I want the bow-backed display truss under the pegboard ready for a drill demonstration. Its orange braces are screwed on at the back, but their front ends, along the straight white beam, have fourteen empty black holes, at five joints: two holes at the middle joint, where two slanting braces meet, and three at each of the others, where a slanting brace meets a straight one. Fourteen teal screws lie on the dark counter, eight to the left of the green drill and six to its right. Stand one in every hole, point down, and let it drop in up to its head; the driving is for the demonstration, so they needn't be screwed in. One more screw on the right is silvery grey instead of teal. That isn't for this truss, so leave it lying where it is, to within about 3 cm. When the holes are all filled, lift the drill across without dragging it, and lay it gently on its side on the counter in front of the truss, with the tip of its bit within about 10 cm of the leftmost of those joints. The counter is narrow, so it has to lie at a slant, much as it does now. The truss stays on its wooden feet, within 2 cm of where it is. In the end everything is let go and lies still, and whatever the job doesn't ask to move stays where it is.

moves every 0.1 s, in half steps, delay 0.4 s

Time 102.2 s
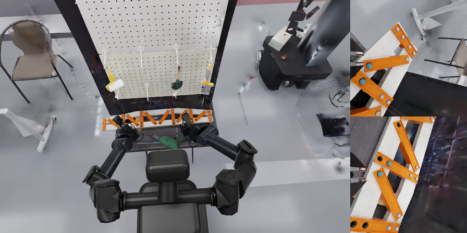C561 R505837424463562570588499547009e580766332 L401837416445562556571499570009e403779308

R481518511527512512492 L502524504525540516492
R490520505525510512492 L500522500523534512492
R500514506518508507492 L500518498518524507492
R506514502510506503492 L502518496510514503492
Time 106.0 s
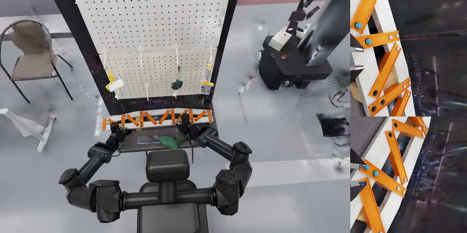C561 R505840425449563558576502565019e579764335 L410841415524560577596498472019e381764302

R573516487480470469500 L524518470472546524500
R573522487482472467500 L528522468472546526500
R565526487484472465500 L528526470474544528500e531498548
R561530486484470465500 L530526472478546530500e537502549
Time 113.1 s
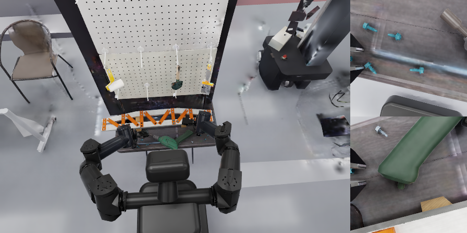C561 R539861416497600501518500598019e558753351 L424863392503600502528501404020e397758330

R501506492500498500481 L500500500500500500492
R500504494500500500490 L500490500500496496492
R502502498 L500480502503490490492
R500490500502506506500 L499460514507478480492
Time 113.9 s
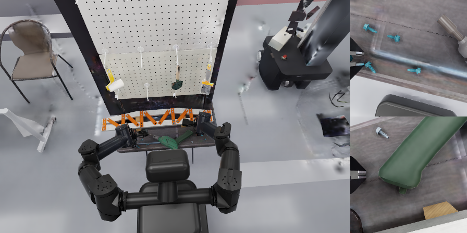C561 R539862414496600500518500598000e561753350 L426859393511599504535500406009e394757328

R483430541521540540500 L509456545522462470492
R481444537521540538500 L511462549524462472492
R481454535521540538500e553524454 L512468551526462472492
R477458538526540536500e544534451 L512474551528462474492e507540458
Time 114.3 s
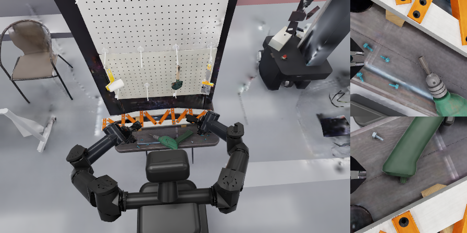C561 R539852418475596511540500592000e574750347 L428848401531592523559501419009e386757320

R477464538530542534500 L513480549530462476492
R477472536532540530500 L523486546530462476492
R479480535532540528500 L521494544530464478492
R480490531534540527500 L519500543533464480492
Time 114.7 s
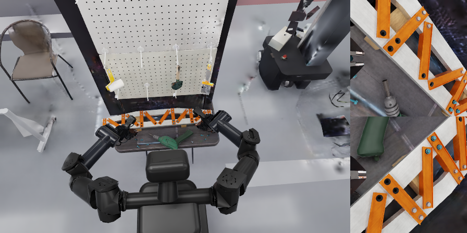C561 R535842426458583537566499575000e585753340 L429840413537578551579503439009e385762313

R478496527534540525500 L517506539533462484492
R480508521535540521500 L518514529533464486492
R487512519537540517500 L518516525535464488492
R489518509535536513500 L513524515531466492492
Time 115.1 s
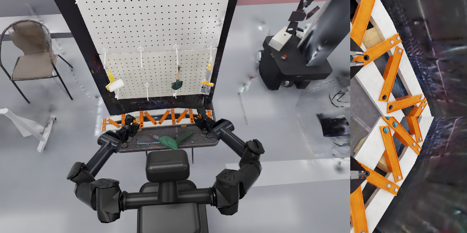C561 R531836436459560569585498552000e586762331 L433836425530555578593502463009e392772308

R496522506529534510500 L513526509527470494492
R502520502520524505500 L508518505518480495492
R502514500512514503500 L506514500510488497492
R508504503506508500500 L498504504504494498492
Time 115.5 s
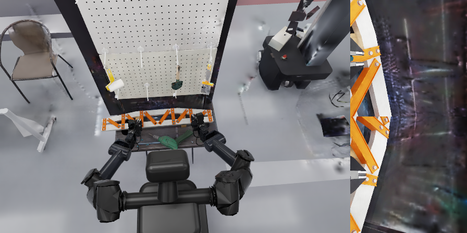C561 R527836440476532591597499526000e575773326 L435837431510531595599502489009e406781306

hold
R504498502 L498494504
R502496502 L498496502
R502496502 L498498502
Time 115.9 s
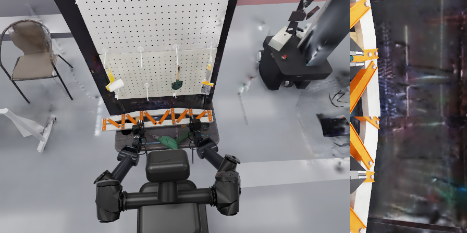C561 R526839441486522597599500514000e563779325 L436840431501522598600500499009e417785307

R500496502
hold
hold
hold
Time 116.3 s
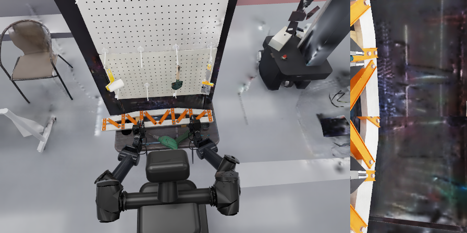C561 R527839441486522597599500514000e562779325 L436840431501522598600500499009e417785308

R502496500494494500520 L498504500506500500492
R500492500488490497520 L498510500510498499492
R502486496476476494516 L502518498
R499482492468464494505 L506516500
R509474493467460488500 L504508502
R507482486465458485500 L504506502
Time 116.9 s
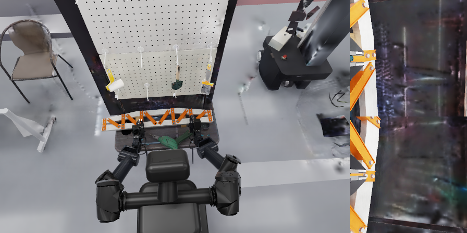C561 R528839441484526595599500517015e568776325 L435840431500517598600500500009e419785309

R511490481465458481500 L502504500
R516498479468460478500 L500504500
R516506475470460476500 L500506500498500500514
R520510473470458472500 L500506500498500500512
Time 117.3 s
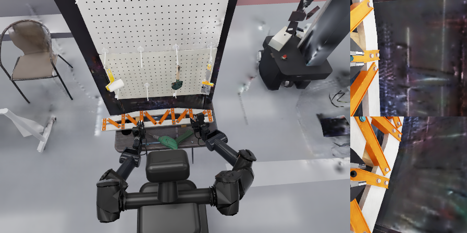C561 R529840436462553576590501544019e583767328 L436842432500517599600499500009e423785311

R526518472472460468500 L500498500494494500509e474496496
R522520473474460468500 L502488500490490499500e461498489
R516528469476458466500 L504478496480482501500
R520528471481458463500 L497478490470468498500
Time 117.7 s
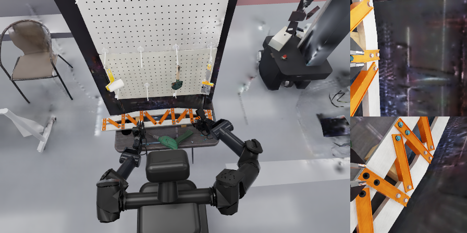C561 R532844427455577545572501569019e586758336 L435843432500517598600499500018e422784311

R518530473483458461500 L499478484466464494500
R516530477485460459500 L495482484465460489500
R511524485489464461500 L491492479465460485500
R507518490492466465500 L493494479467460482500
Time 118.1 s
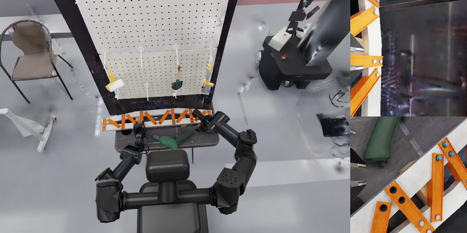C561 R537850419466593517547501588019e579752344 L434841431483533593598500518020e417784309

R506508498496478478500 L490504475467458480500
R504502504499486486500 L488508473470458478500
R505496508501494492500 L486516469472458476500
R497494508 L484522467472458474500e514488527
